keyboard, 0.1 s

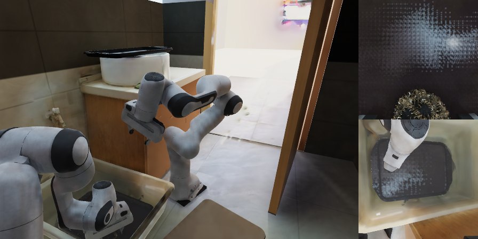R -171 406 800, -30 94 17, -81 -34 48, 78. L -300 830 667, 1 100 0, 83 -1 56, 61. Camera 864, 0 38 93, 100 0 0

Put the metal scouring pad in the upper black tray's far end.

-
